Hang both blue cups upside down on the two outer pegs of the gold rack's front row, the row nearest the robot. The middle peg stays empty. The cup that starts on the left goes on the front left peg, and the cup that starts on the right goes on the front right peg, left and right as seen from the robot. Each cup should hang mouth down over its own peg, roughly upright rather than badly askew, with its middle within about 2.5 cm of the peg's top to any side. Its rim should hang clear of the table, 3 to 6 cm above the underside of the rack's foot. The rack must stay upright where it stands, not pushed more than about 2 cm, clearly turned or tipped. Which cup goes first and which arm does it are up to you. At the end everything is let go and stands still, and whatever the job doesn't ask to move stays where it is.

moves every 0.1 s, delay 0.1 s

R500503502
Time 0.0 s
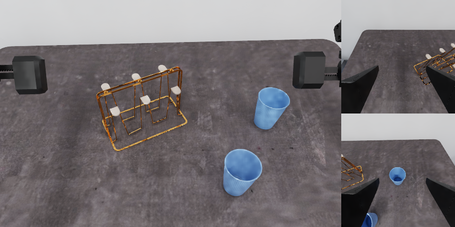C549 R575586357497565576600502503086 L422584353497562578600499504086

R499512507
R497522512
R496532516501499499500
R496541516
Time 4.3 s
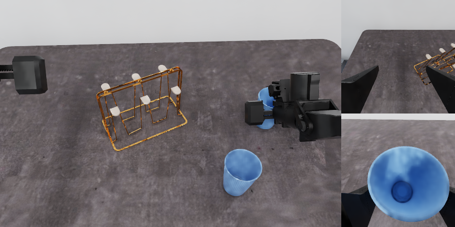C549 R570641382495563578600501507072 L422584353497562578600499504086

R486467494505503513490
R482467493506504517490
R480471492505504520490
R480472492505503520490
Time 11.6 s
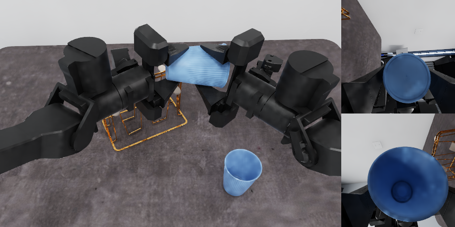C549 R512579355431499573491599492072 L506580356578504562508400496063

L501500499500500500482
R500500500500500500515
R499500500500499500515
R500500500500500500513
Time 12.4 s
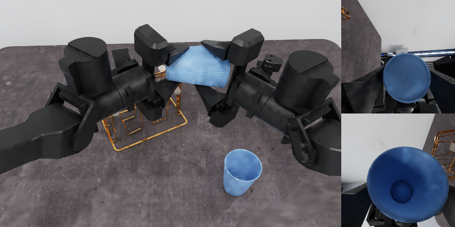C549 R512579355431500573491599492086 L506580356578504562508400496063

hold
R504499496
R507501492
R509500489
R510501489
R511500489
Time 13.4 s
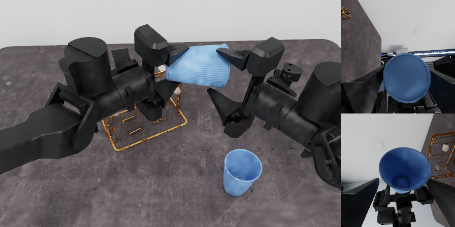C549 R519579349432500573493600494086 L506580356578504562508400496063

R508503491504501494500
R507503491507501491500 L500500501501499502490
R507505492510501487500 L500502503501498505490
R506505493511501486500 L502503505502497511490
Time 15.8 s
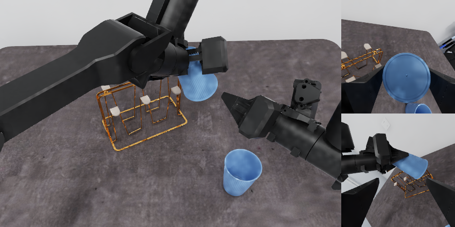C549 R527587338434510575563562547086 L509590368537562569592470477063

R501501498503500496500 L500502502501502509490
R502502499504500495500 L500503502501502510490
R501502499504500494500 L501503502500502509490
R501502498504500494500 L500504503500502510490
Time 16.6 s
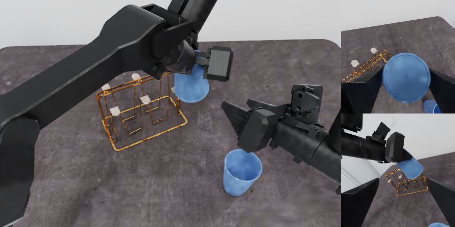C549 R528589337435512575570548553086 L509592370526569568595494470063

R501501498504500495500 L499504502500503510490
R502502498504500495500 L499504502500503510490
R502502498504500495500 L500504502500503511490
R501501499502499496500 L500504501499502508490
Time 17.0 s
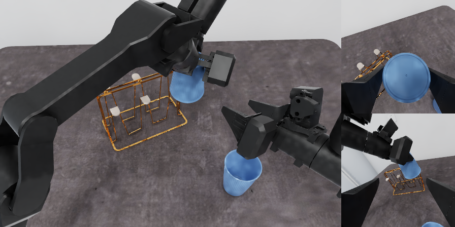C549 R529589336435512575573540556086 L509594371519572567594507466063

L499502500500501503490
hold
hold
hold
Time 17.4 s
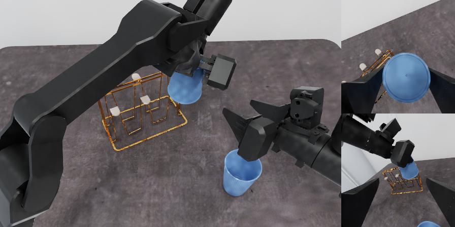C549 R529589336435513575573537557086 L509595371516573566593512464063

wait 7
R501504498500500499500
R504512495498501495500
R508523491496502491500
R512532486494502486500
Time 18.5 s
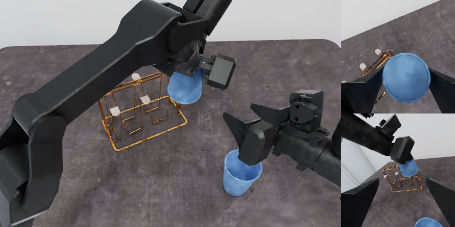C549 R531593334437519575576534556086 L509595371516573566593512464063

R516540481493502483500
R519544477492502480500
R522547475491501479500
R523545474491500478500
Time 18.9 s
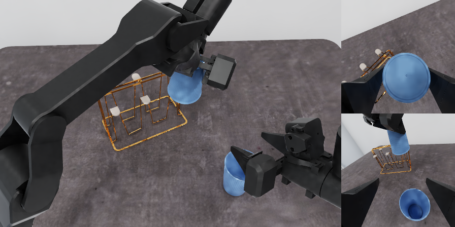C549 R537608326445539573583521552086 L509595371516573566593512464063

R523542474492499480500
R521536476494498482500
R517527481495498486500
R510516488497499492500
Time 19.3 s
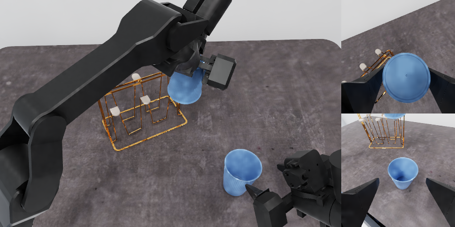C549 R546623316456560567585503553086 L509595371516573566593512464063

R504507495499500497500
R501501499
hold
hold
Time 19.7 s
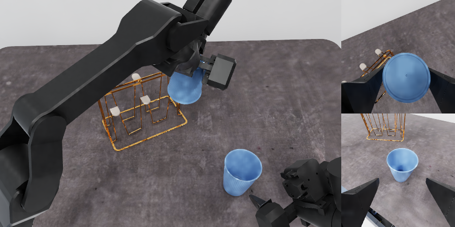C549 R547626314459563566585500553086 L509595371516573566593512464063

hold
hold
R498502503 L498503504499499500490
R498505506 L495507507498497500490
R496506507 L494510509498496500490
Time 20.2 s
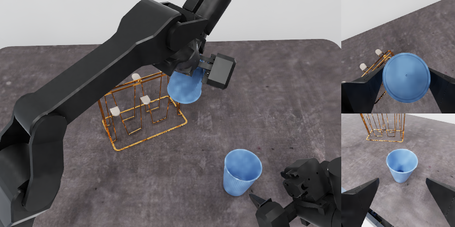C549 R547626315458561567585500553086 L508595372516573566593512465063

R496506507 L496513508498496500490
R496507507 L496512508499496499490
R497506507499501500500 L496510507500497499490
R497506506 L496512507499497499490
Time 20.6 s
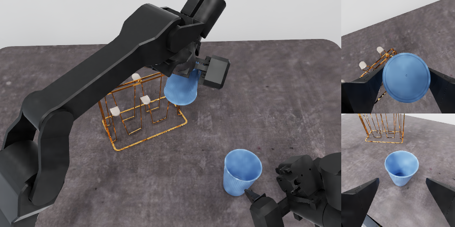C549 R546628317459561567585500553086 L507600375512575565595511470063

R496506507 L497512506498496498490
R496507507 L498514505497496498490
R496506506 L498513505497497498490
R496506506 L498513505497497498490
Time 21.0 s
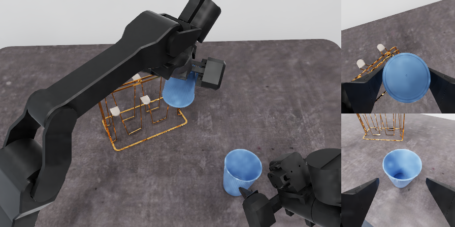C549 R544631320459563566585500552086 L505605377511576564596508475063

R496506507 L498514505497497498490
R497507507 L498515505496496498490
R496506506 L498514504497497498490
R497507506 L499513503497496498490
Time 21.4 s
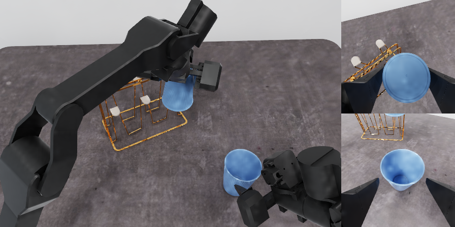C549 R543634323459563566585500552086 L504610379510579561598504479063

R496507506 L499513502497496498490
R496507506 L499514503497496498490
R496506506 L499514503497497498490
R497507506 L498514503498497499490
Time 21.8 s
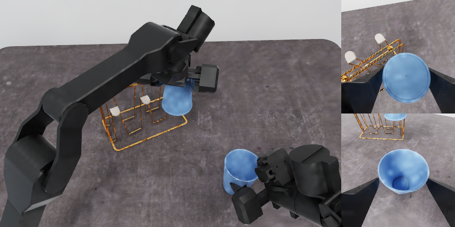C549 R541636325459563566585500552086 L503615380508581559599501484063

R496507506 L500514502498497499490
R496508506 L499515502498496499490
R497507506 L499514502498496498490
R496506506 L499514502499497499490
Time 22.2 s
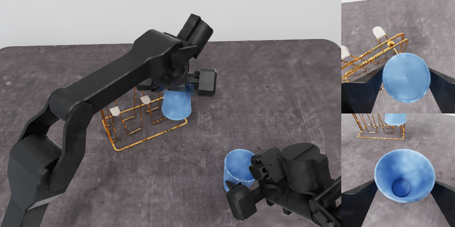C549 R539639328459563566585500552086 L503621381507582557599499489063

R497506506 L500514501499497499490
R497506505 L500513501499497499490
R497505504 L500511501
R499504502500500500467 L499506501499499500524
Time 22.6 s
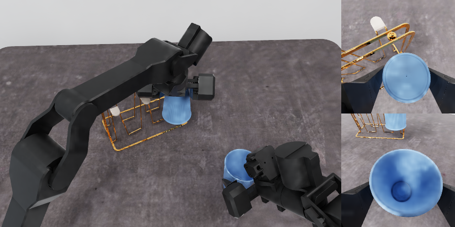C549 R538641330459563566585500552086 L503626382506583556600498493063

R499501501500500500467 L500502501499499500524
R500501500500500500480 L500500500500499500520
R500500500500500500482
R500501500500500500482 L499502500
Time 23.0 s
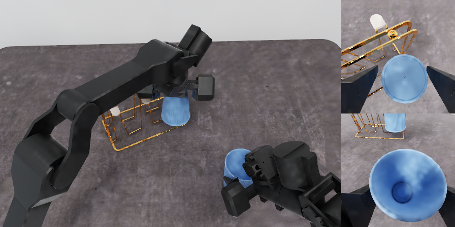C549 R538641330459563566585500552071 L502627382505583556600498494087

R500501500500500500482
hold
hold
R498488502500502503490 L500491493
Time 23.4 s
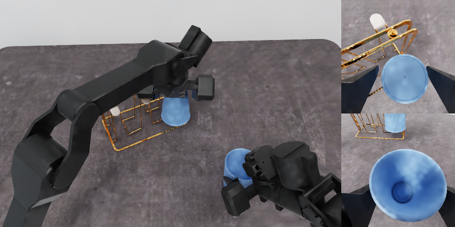C549 R538641330459563566585500552071 L502627382505583556600498495086

R495476503500503507490 L499482487
R490468506500504513490 L498478485
R486467508499505516490 L497477487
R485469510499506518490 L497479488500499497500
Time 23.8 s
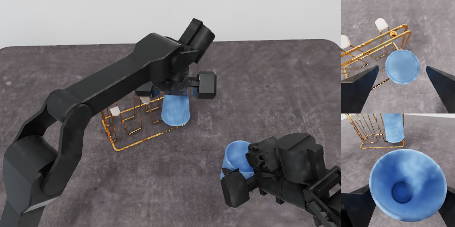C549 R535633332456559568587510548071 L502620377505583556600498494086

R485471510499506518490 L496480490501498494500
R485474509498505519490 L496482489501497492500
R484474509498504519490 L495483489502496490500
R484474509498504519490 L493484487502496488500
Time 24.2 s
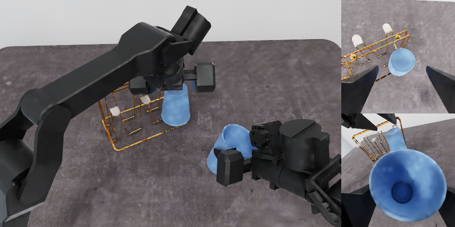C549 R529621336447547571584537539071 L500611372511581558599488498086

R484474510498504519490 L492485487502496486500
R485476510497503519490 L492484486502495484500
R485476510497502519490 L491484486503495483500
R485477509497502518490 L490486485503495482500
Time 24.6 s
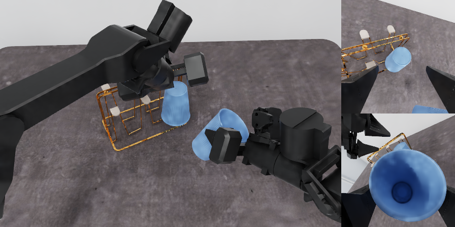C549 R523613340441537572576556533071 L498605368522576561595469504086

R486477508498502517490 L491487485502495482500
R487479508497501517490 L491486485502496482500
R487480508497500517490 L490487485502496482500
R487480508497500516490 L490487485503496482500
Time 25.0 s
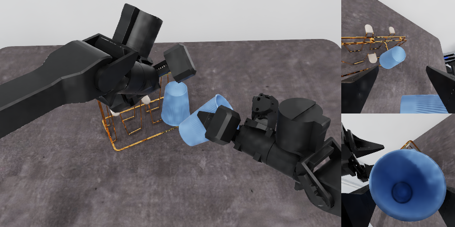C549 R518605343436526572561574528071 L494599362535566566584446509086

R488480508497500515490 L490488485502497482500
R488481508497499515490 L490488485502497481500
R488482507496499514490 L490488484502498481500
R488482507496498514490 L489488484502498481500
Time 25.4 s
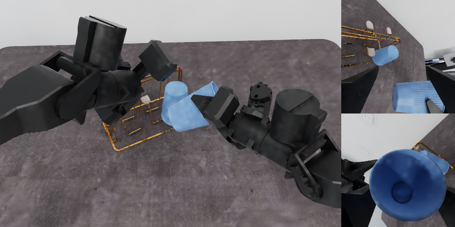C549 R513598346431515571544586524071 L490593356547553571567426510086

R488481507496498514490 L489488484502499481500
R488481507497498515490 L489488484502499481500
R488480507497498515490 L488488483502500481500
R488480507496497515490 L488487483502500482500
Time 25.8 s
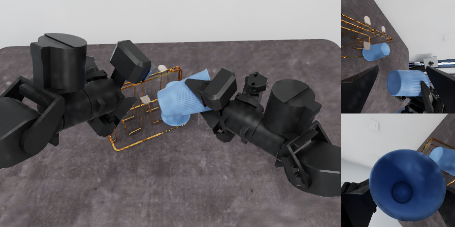C549 R507591350428504569524595519071 L485587349559534574542410509086

R488480507495496515490 L488486482502501482500
R487479508495496515490 L487485482503502482500
R487478508495496516490 L487485481503502481500
R488479507496496514490 L489486483503502484500
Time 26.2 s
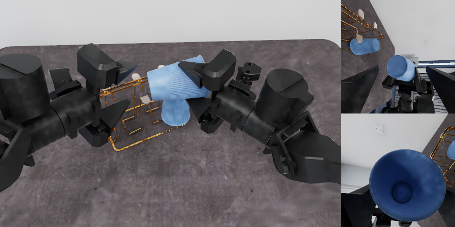C549 R502583353425494566502599512071 L480581342566515573517402504086

R489481506497496512490 L491488486502502487500
R493488503498497507490 L495493492501501493500
R498495501500499503490 L499499497
hold
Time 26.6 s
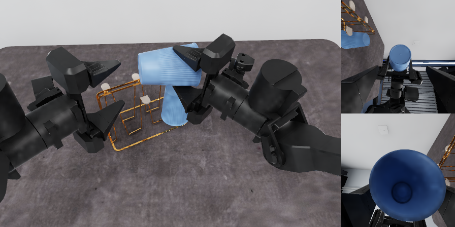C549 R499579355424488564491599508071 L478577338568505573505400503086

hold
hold
hold
R496498496 L504501504
R492497493 L508500507500500502500
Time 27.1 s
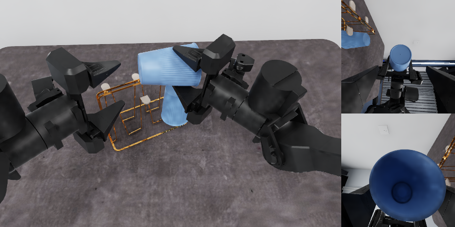C549 R499579354424487563491599509071 L478578338568505573505400503086

R490498490 L511500509
R490499489 L510499510
R490498489 L510501510
R492500492 L509499509
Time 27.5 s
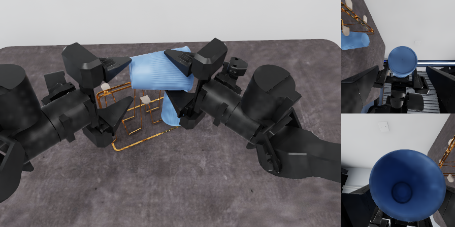C549 R494578350423487563491599509071 L482578343568507573507400503086

R493499493 L508499507
R494498494 L506500507
R497500497 L504500504500500500460
L501500502500500500460
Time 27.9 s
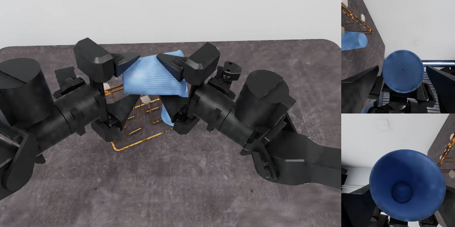C549 R492578348423487563491599509071 L485578345568507573507400503079

L500499500500500500473
L500499500500500499483
L500499500500500499483
L500499500500500500483
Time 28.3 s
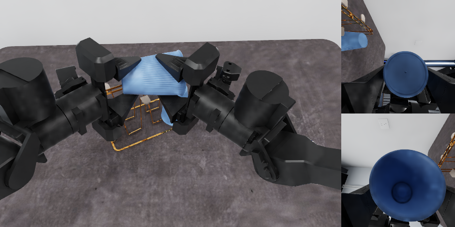C549 R492578347423487563490599509071 L485579345568507573507400503062

R500500500499500500515
R501499500499500500515
R500499500500500500514
hold
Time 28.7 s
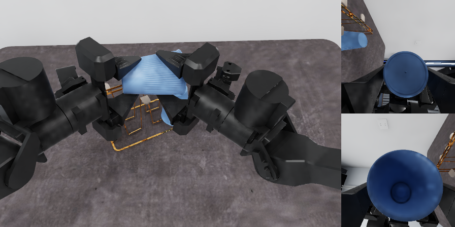C549 R492578347423488563491599508087 L485578345568507573507400503062

hold
hold
hold
R505501497
R508502493
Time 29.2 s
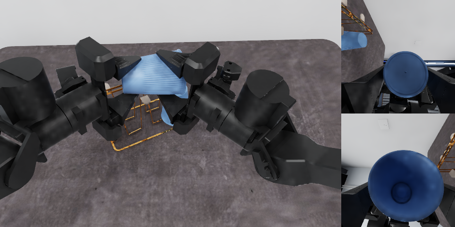C549 R492578347424487563491599509086 L485578345568507573507400503062

R511503491
R511502490
R511503490
R510502491
